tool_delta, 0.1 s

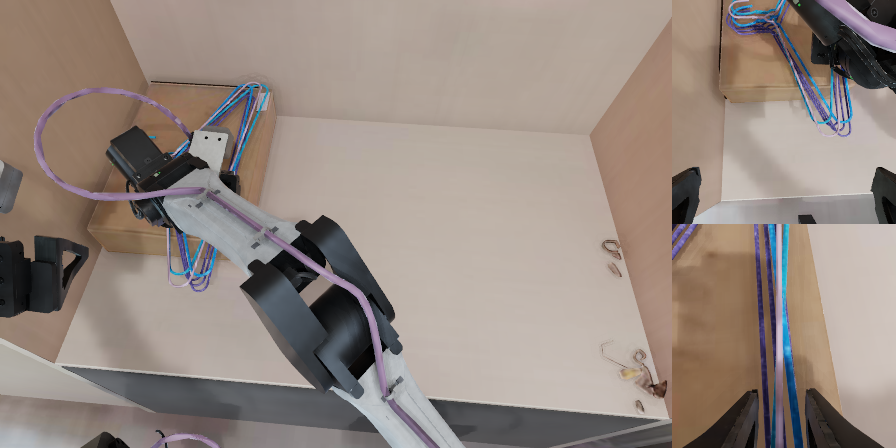R -185 599 444, 13 71 69, 99 -2 -17, 23. L -311 407 218, 10 74 66, 99 -1 -13, 89. Camera 705, 0 85 52, 100 0 0

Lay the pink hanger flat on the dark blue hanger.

R527502471501501500501 L500500500500500500501
